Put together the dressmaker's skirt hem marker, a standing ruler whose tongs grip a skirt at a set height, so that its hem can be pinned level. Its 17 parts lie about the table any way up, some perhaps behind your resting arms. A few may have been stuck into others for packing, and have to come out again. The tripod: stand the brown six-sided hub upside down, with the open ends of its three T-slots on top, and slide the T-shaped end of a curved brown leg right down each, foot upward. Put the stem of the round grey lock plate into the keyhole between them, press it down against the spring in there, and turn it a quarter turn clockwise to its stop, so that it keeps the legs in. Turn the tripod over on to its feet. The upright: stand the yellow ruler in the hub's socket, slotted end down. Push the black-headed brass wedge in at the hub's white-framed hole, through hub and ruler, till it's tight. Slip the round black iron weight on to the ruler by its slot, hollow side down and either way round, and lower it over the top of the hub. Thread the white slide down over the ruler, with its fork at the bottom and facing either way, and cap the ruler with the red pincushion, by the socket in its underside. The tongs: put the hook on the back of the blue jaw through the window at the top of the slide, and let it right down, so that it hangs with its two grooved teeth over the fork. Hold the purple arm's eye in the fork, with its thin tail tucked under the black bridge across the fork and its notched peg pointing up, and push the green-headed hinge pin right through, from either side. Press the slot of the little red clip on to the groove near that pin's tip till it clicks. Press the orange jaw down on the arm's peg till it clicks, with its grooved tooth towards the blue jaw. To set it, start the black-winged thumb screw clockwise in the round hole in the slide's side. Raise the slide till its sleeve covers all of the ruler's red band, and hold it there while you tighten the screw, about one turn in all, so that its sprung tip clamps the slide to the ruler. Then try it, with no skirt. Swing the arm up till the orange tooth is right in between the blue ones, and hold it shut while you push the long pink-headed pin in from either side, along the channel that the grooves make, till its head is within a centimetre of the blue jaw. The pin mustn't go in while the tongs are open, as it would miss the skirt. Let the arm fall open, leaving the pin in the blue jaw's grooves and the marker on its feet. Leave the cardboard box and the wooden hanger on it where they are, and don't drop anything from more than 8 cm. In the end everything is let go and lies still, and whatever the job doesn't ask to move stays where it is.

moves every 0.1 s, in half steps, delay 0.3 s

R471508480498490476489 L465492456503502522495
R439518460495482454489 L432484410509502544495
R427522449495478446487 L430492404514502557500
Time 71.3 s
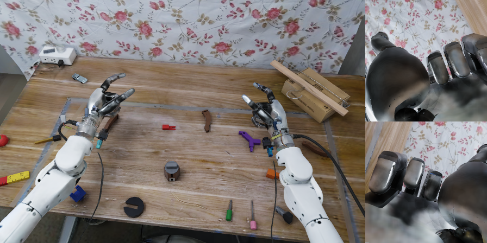C553 R555675405429461559453463420095e583659258 L459666405591492540464526589094e396657265

R422524443492476444491 L454510413512504563500
R422524443492476444488 L475520427514504563495
R422520445495476446491 L484520435516504561495
R420520445495476446487 L492524440518504559500
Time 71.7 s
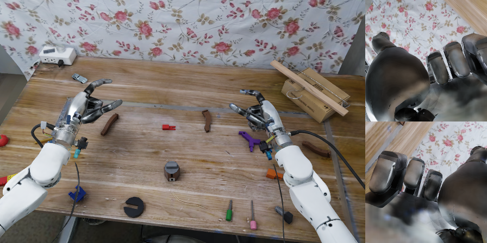C553 R544678398415488551453476415076e590655254 L449663391591516539459508591090e382647255

R420516447495476446491 L496524444520504559500
R419510449497476446489 L503526448522504559500
R419510451497476446492 L507526447522506557500
R417510449495476446491 L509526449524508555495e490480477
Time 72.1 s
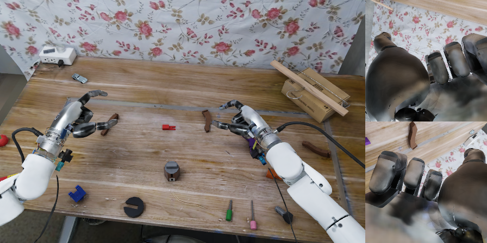C553 R527685386411530535461490408054e599648254 L446667378574551544465474590085e371632249

R417508451495476446494 L509528451526508554495e496496472
R413506451497476446500 L507528455527506550500
R411506452497476448500 L511528457527508550500
R407506452495474448500 L517534455527512550500e503508484
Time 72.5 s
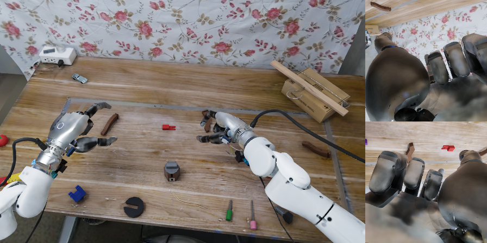C553 R513691375427566519474499403038e600643264 L447672369550568553486446583079e368625246

R409506454495474448500 L517536455529512548500e507520478
R417506457497476450500 L512538461531510546495
R425508461499476452500 L514540463531512546495
R455502481500484472500 L516538465531516546500
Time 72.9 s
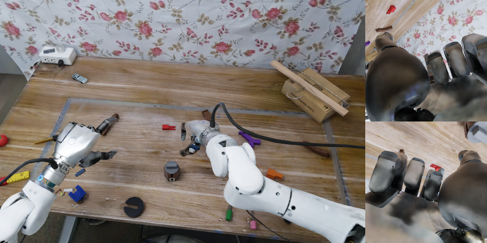C553 R499694366451587507488501401038e592640280 L450675362531570565512430570079e367625244

R484494501501494490500e477500511 L516536469531518544500
R505496510e495518488 L516536473533518544500e513530485
R500506498 L518536475535520544500e515532483
R498506496 L517538477533520540500
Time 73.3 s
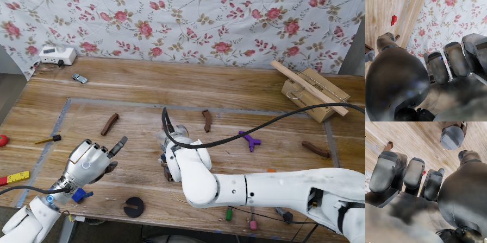C553 R488695359474597501501501400038e578633298 L454682354516560579544424548074e369628242

L519538479533522540500
Re499518488 L523534483535526540500
Re499522484 L525534484535528540500
R500504494 L529534490535528540496
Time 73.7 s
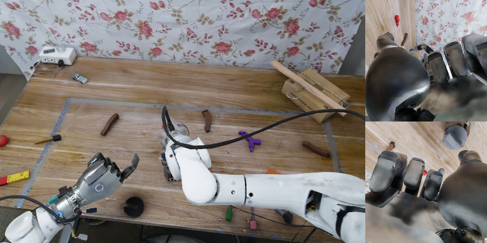C553 R488696360475597501501501400038e578635296 L459690348514540591576437516074e371633241

R502502496 L534534492534530538500
L538534498532532536500
L542536505528530536500
Re499518486 L553536519526528532500
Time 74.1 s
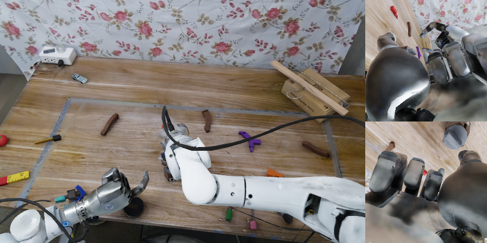C553 R488696360475597501500501400038e578637295 L464697344524524594590459487071e373637244

Re497518486 L564534528524528527500
R500504498 L569532538519522521500
L569528542517518515500
L544512527508510507500
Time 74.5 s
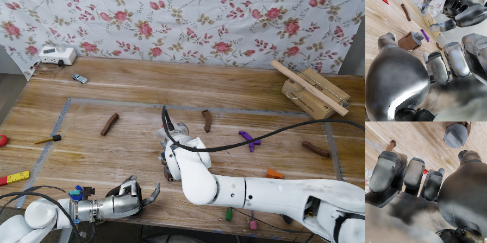C553 R488695360475597501501501400038e578638294 L473706344540514590591488461070e377642251

L519498515
L504496504
hold
hold
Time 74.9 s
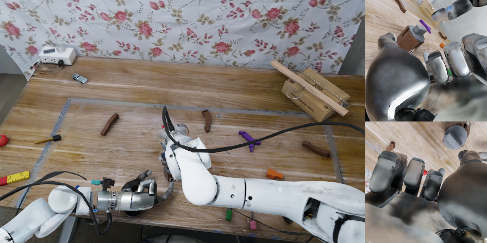C553 R488696360475597501500501400038e578639294 L483711350548510587587501451070e384649258

hold
L521506509
L533510516
L535508518
L527506518
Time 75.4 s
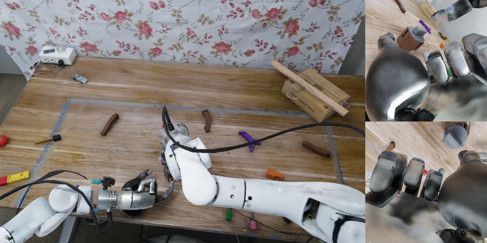C553 R488696360475597501500501400038e577639293 L484711350548510587587501451070e384649259

L521506519
L517504517e510500525
L511502511e502494524
L505502510502500500492
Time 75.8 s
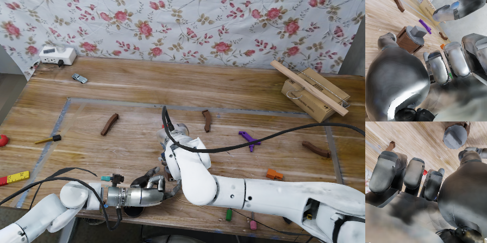C553 R488696360475597501500501400038e577639293 L489712353549510587587501451070e388652262

L503504512502500500492
L507504514
L509500511
L504502506500500500494e501494516
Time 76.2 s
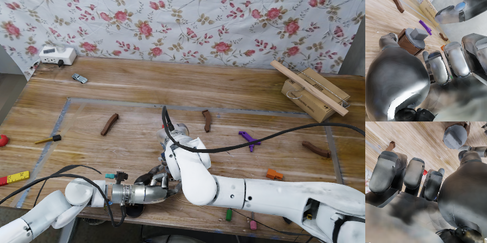C553 R488696360475597501500501400038e577639293 L491713355548510587587501451063e390652265

L502506502500500500494e497492514
L498506500500500500471
L496504500500500500474
L498502500500500500486
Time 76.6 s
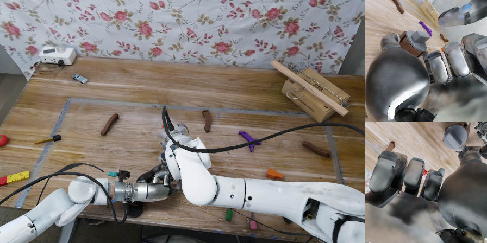C553 R488696360475597501500501400038e577639293 L493713357549510587587500451055e391652267

L498502502500500502486
L498502502500500502486
hold
hold
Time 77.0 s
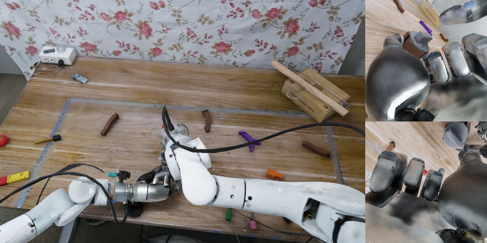C553 R488696360475597501500501400038e577639293 L493714357549510587587500451044e391652268

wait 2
R518512493
R535526486498500502500
R545534479498500502496
R539530481
R525524484498500500500
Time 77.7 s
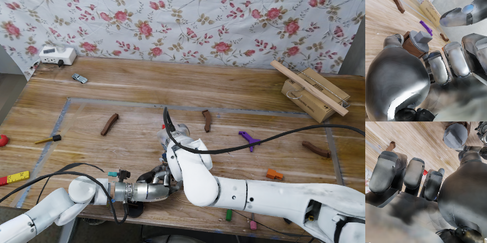C553 R490697359474597501501501400038e580640291 L493714357549510587587501451044e391652268

R513522491
R506520496e503516482
R504520498e501516482
R500520496498500500494
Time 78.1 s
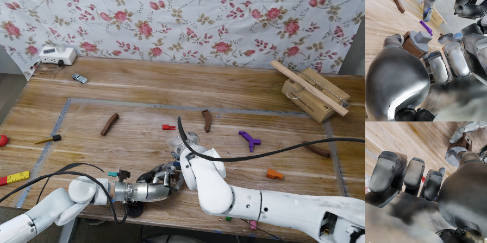C553 R495702356474596500501500400033e585641286 L493714357549510587587501451044e391652268

R496516498498500502494
R494514500
R498510500
R494508500500500500494
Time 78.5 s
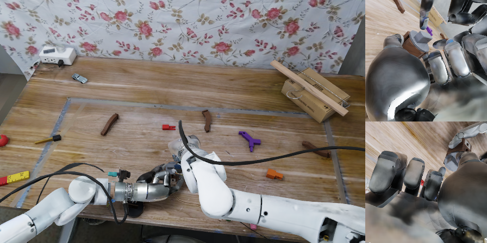C553 R496705356474596500501500400028e585644284 L493714357549510587587501451044e391652268

R494506502500500500494
R494504500500498500480
R498504498500498500482
R500502498500500500494
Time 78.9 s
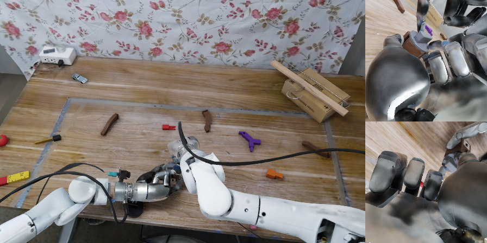C553 R495707356473596500501500400021e584645284 L493714357549510587587501451044e391652268

R500502498500500500494
R500502498500500500495
hold
R500506498498494498495
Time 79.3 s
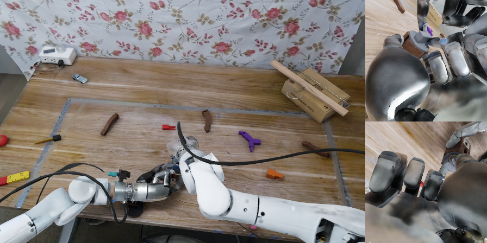C553 R494707356473596500501500400009e584645284 L493714357549510587587501451044e391652268

R500510498498488498495
R500508498498476498495
R502508498498466498495
R504506498498464498495
R504506498498464498495
R504506498498464500495
